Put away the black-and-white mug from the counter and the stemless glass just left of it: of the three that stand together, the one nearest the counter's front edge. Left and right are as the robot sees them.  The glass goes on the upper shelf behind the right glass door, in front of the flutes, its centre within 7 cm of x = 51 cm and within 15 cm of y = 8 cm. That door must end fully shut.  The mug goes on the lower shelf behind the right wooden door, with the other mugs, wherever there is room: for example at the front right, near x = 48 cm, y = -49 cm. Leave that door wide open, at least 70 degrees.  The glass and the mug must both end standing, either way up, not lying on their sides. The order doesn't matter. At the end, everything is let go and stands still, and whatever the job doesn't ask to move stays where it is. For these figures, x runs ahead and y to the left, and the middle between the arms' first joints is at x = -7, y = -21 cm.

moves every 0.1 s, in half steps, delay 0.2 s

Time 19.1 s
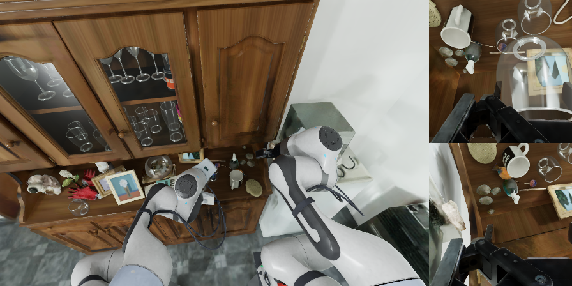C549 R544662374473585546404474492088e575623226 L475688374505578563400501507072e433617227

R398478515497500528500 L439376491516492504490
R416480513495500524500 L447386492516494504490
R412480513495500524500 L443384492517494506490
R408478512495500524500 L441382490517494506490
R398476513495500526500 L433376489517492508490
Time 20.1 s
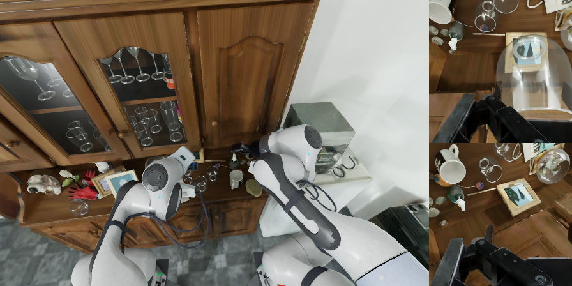C549 R516657376451575544414449492088e583618234 L457668372504576565400503502072e429627215

R412478513496500520500 L437380489515492508490
R408478512496500522500 L431378489515492510490
R396476511495500524500 L419370489515490510490
R412480511496500520500 L427380490515490510490
R410480511494500517500 L425378490515490512490
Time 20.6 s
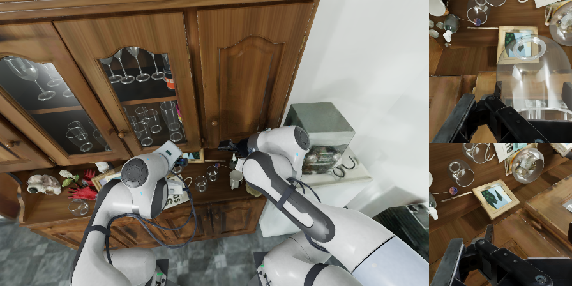C549 R501653376442569543422439491088e585614240 L447658370504576565400504501072e427630212

R406478512494500519500 L421378488515490512490
R396474513496500522500 L413372485513490511490
R412478513496500518500 L423382484513490511490
R408480512496500518500 L421382484513490511490
R404478512494502517500 L418380481513490511490
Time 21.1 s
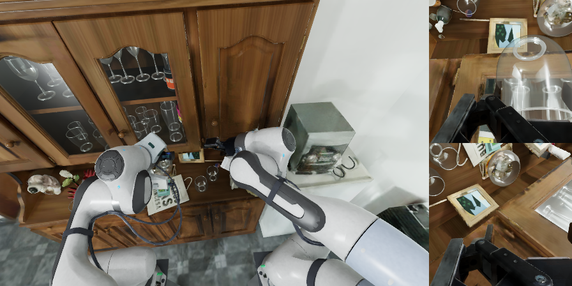C549 R484650377433562542429430491088e586609249 L435646370504575566400505500072e428631212

R396474511496502520500 L410376478513488511490
R410478511496500516500 L420386479513488511490
R408478510496500516500 L418384479511488511490
R406478512496500518500 L416384479511490511490
R396474511496500520500 L408378478511490511490
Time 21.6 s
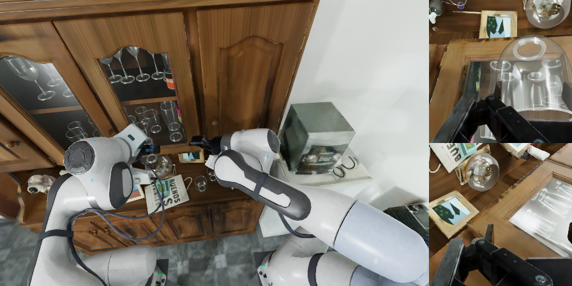C549 R471647377428556541436424492088e584605258 L426637369503574567400505499072e428630212

R410480511499500514500 L418388481509490511490
R408480512499500514500 L415388483509490511490
R406478516499500514500 L411388487507490511490
R398474515498500516500 L403382488507488511490e493470523
R412478515499498512500 L415392489507488511490e494472521
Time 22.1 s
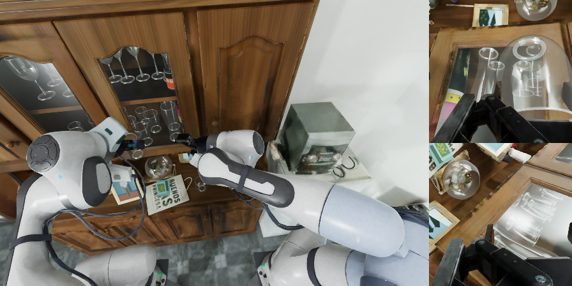C549 R456644377423550540444418494088e580601267 L415626366503573569400505499072e428629213

R410478517501500512500 L413390489505490511490
R408478518501500512500 L411388487505490511490
R400474516501500514500 L403382484505490511490
R414478515501500510500 L413392483505490511490
R412478517501500510500 L409392482505490511490
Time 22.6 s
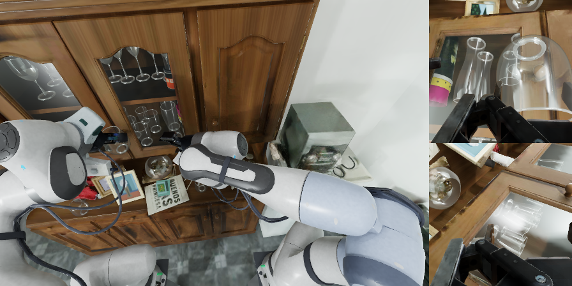C549 R441640376419544540450413495088e573598277 L403616366502572569400505499072e425625216

R408476518501500512500 L406390480505488511490
R400472518501500512500 L398384477505488511490
R414476517501502510500 L410394478505488511490
R412478517501502510500 L406392478505488511490
R412478517501502510500 L406392476505488513490
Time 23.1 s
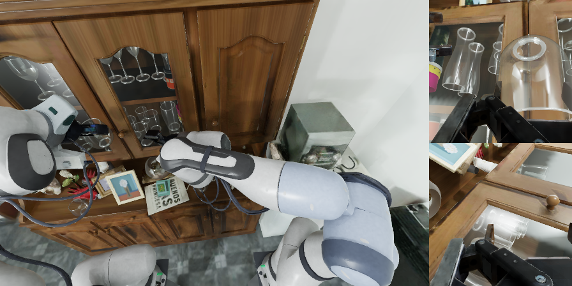C549 R426637376416539538456410495088e563597284 L392606365503572569400505499072e422620220

R410476517501502508500 L404392474505488513490
R416476517501502508500 L408396474505488513490
R430480515501504508500 L416404473505488511490
R444484512499504506500 L426412474503488510490
R457486511 L434418475503488510490
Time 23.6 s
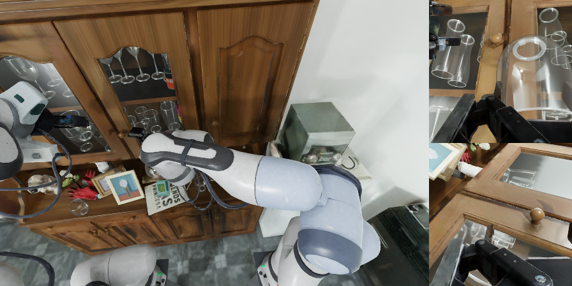C549 R412634377414535538460408495088e553598289 L381597364503572570400505499072e420615225

R465486508 L442422474503488510490
R471486507 L446426474505488511490
R473488505502502504500 L451430473505488511490
R473490505 L451432471505488511490
R475490505 L453436471505490511490
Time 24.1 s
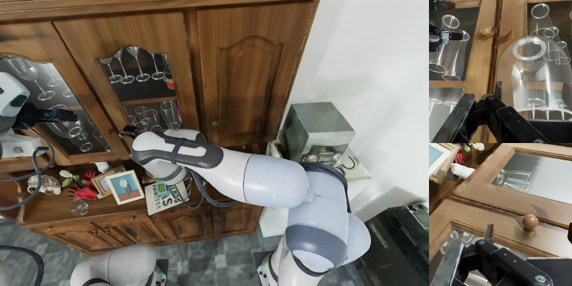C549 R408633377414534538461408495088e549598291 L376593364502572569400505499072e418612228

R479492506 L455436471505490511490
R481494506 L457438471505490511490
R485494506 L461440472505488511490
R487494505 L465442472505488511490
R487494505 L467444472503490510490
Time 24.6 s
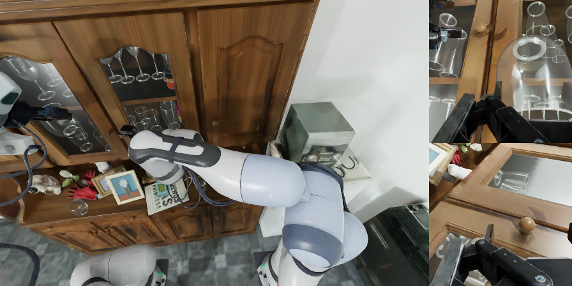C549 R406633378414534538462408495088e547599291 L373591364502572569400504499072e417611230

R489494505 L469446471503490510490
R489494505 L469446473505490511490
R489494505 L467446472505488511490
R489494505 L467446472505488511490
R489494505 L467446472505488511490
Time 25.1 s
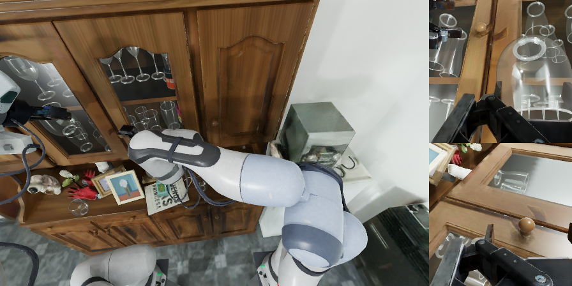C549 R406632378414533538462408495088e547599292 L373591364502572569400504499072e417611230

R489494505 L469446473505488511490
R489494505 L469446473505488511490
R490496503 L469446473505488509490
R492498501 L469446473505488509490
R494500501 L469446473505488509490
L469446473505488509490
L469446473505488509490
L473450473505490509490
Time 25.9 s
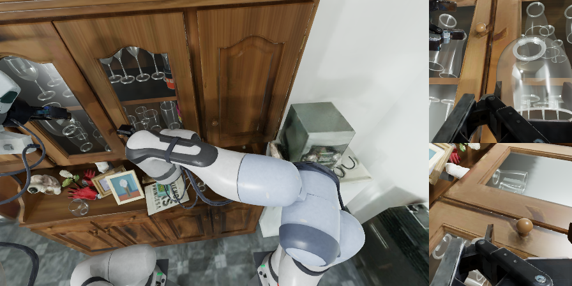C549 R404632378414533539462407495088e546599292 L372590363500572569400503498072e417611230

L482462480504492504490
L493478489502494500490
L498490496
L500494500
L500494500
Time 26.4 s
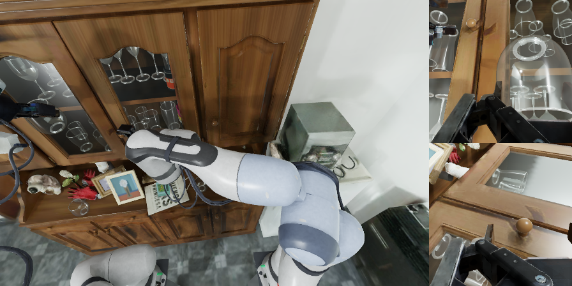C549 R404632378414533539463407495088e546599292 L369585360497571570400500496072e417611230

L500492500
L500492500
L500494500
L498496500
hold
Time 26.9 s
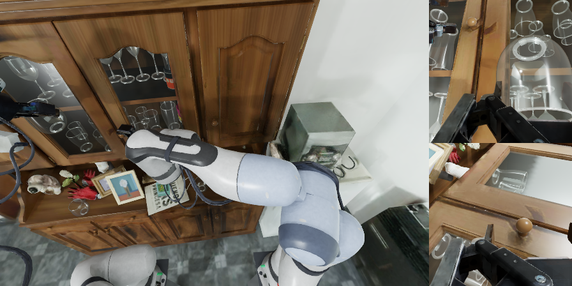C549 R404632378414533539463407495088e546599292 L369584361497571570400501495072e417611230

hold
R496502504500500500460
R491504509500500500460
R478508520500500500460
R469512527500500500473
R469512531500500500488
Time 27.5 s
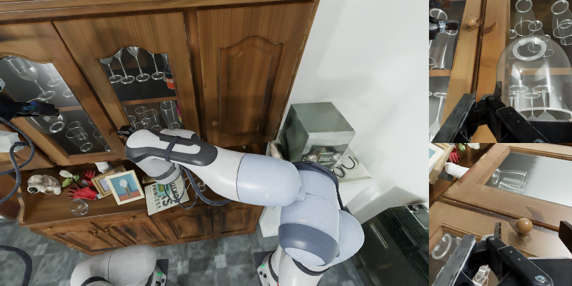C549 R404632378414533539463407495056e544599293 L369584360496571570400501494072e417611230

R470512533
R475510531
R481506530
R483502526
R485502525
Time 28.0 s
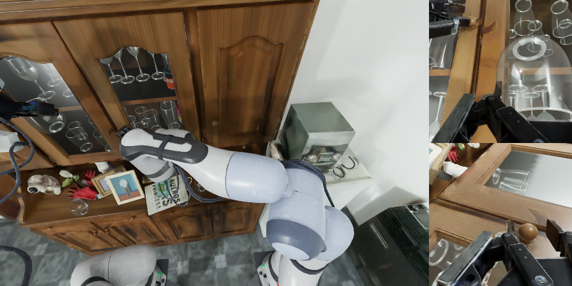C549 R398635382414533539462408495044e539601295 L369584360496571570400501494072e417611230

R490500521
R490500519
R490502521
R492500517
R494500515
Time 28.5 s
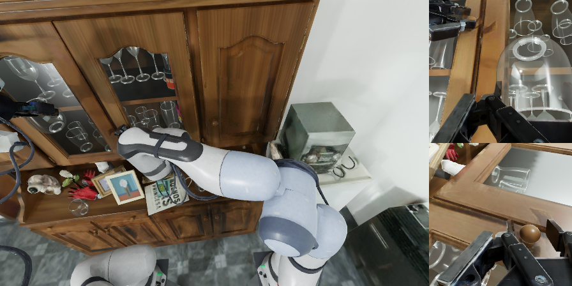C549 R396635384414533540463407495044e537602296 L369584360496571570400501494072e417611230

R499500512
R499500510
R501498510
R501498510
R501498510
R501500510
R501500510
R501500508
R499500506
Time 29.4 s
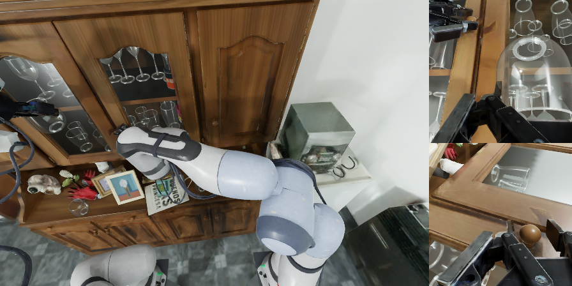C549 R396635385414532540463407495044e536602297 L369584360496571570400501494072e417611230

R499500506
R498500504
R498500504
R498500504
R500500504
R500500504
R499500506
R500500504
R500500504
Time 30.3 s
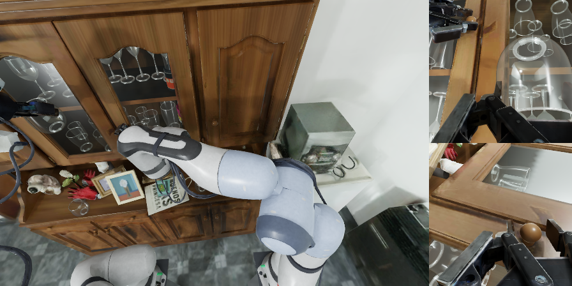C549 R396635385414532540463407495044e536602297 L369584360496571570400501494072e417611230

hold
hold
hold
hold
hold
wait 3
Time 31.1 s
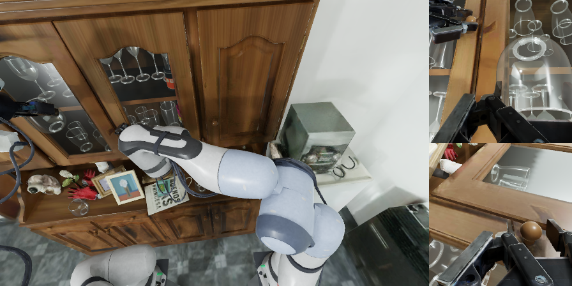C549 R396635386414532539463407495044e536602297 L369584361496571570400501494072e417611230

hold
R500500500500500500460
R500500500500500500460
R500500500498500500460
R500500500498500500472
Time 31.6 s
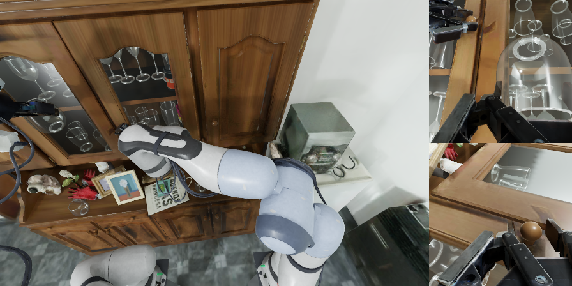C549 R396635386414533539463407495028e536602297 L369584361496571570400500494072e417611230

R500500500498500500478
R500500500498500500478
R500500500498500500478
hold
hold
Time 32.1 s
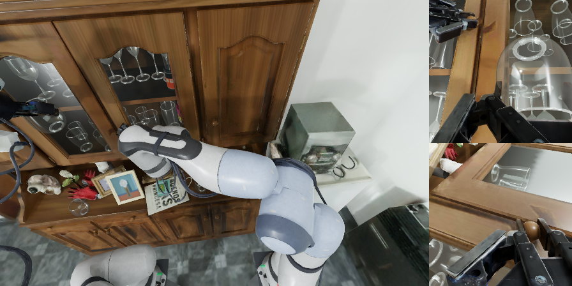C549 R396635386414533539462407495022e536602297 L369584361496571570400500494072e417611230

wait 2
R504500484500496502490
R509500469500492502490
R518500442500484502490
R527500412500476502490
R533500399500474502490
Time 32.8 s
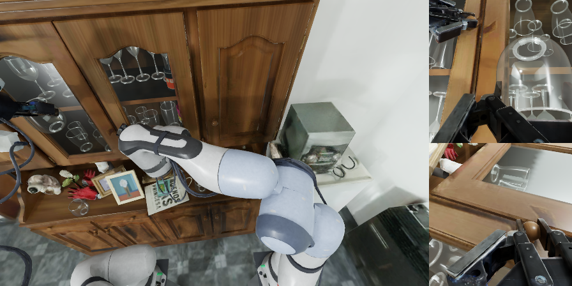C549 R396635385413532537463407493022e538602296 L369584361496571570400500494072e417611230

R545500382500470500490
R554500373500468500490
R558500371502470502490
R566500370502468502490
R572500371502470502490
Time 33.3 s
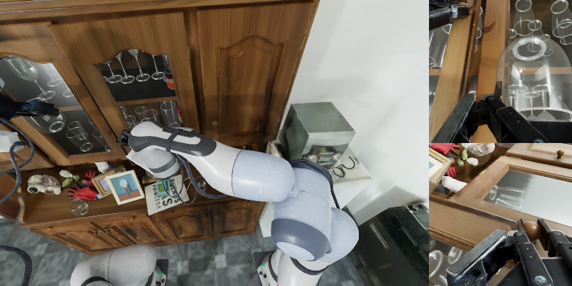C549 R400635373408532524465408486022e546599293 L369584361496571570400500494072e417611230

R573500377500470502490
R581500380500470504490 L504500498
R587500383500470504490 L508500499
R588500389500472504490 L510500499
R594500393502470504490 L532502499
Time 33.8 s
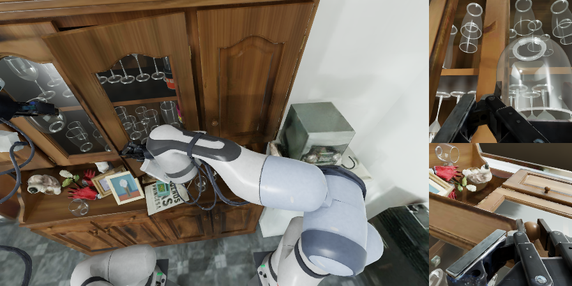C549 R408635357405530508469407479022e559597287 L369584361496571570400500494072e417611230

R600500396502470502490 L554502500
R601500402502472502490 L566502499
R602500408502472502490 L583504499
R603500416502474504490 L591506498
R605500421500474504490 L597508494
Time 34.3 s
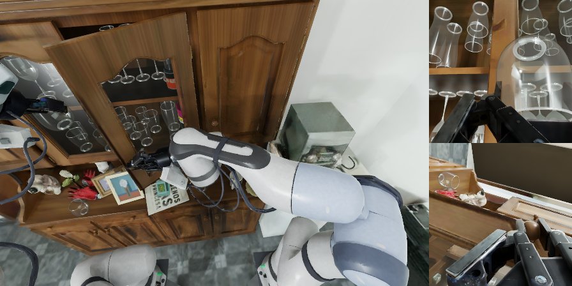C549 R420635343405529492474407472022e572598281 L378583363496571570400500494072e418611230

R589500435500482504490 L575510492
R591500439500482504490 L573510498
R594500444500480504490 L574510504
R603500443500478504490 L583510513
R590500451500482504490 L569510509
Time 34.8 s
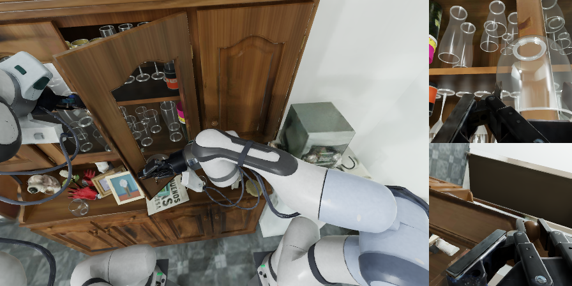C549 R434634333407528476480407468022e585601276 L395583366495572570400499494072e421612230

R591500455500484504490 L568510521
R593500458499484506490 L565510531
R599500458499482506490 L568510545
R584500465499488506490 L554510540
R569500471499492506490 L544508557
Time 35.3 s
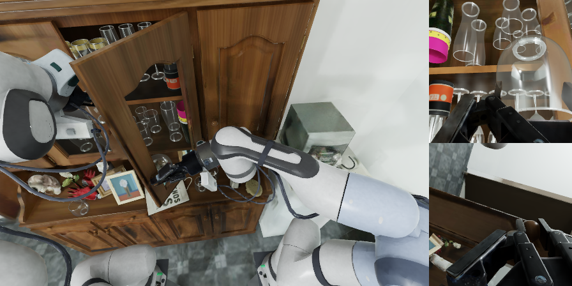C549 R446634328411528464485407465022e592603273 L409584371494571570400498493072e423611231

R557500478500496504490 L535508572
R552500479500496504490 L533504586501502494490
R544500483 L523502571499500494490
R536500484 L514498578499500494490
R530500487 L505494583499500494490
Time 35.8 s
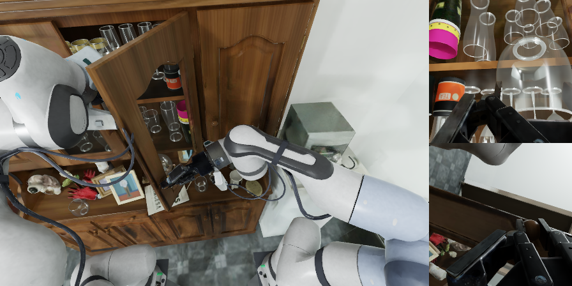C549 R452634326412527460488407464022e596605271 L417586381494570571400497494072e424609236

R526500487 L499492582499500494490
R526500487 L494494592499500494490
R525500489 L489494599499500494490
R526500487 L488492575499500494490
R526500487 L484492575
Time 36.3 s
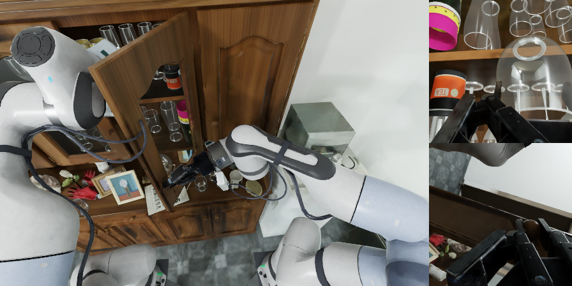C549 R452634326412527460488407464022e597606271 L419587396494570571400498494072e423604246

R526500487 L483492569
R525500489 L483490563
R525500489 L482494556496498496490
R523500488 L481496550
R521500488 L479498544494496497490
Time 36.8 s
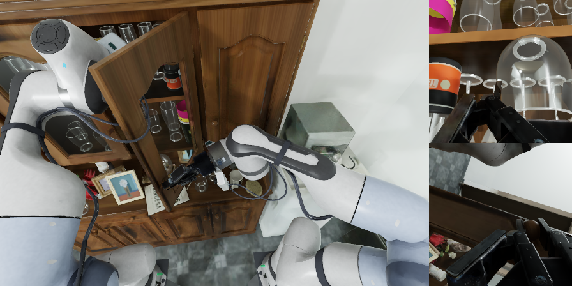C549 R453634325412527460488407464022e598606270 L419588408496571570400499495072e422600256

R519500490 L478496536
R517500490 L479500528494496499490
R513500491 L478502520494496499490
R511500491 L476506516492496501490
R509500491 L475508511492496501490
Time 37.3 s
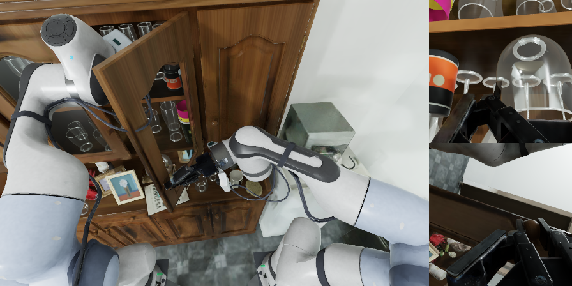C549 R454634325412526461488407465022e599607269 L419590414497572569400500496072e421599261

R507500491 L475508507492496501490
R507500491 L475510505492496499490
R507500491 L476510503492496499490
R507500491 L476510501492496499490
R507500491 L476510501492496499490
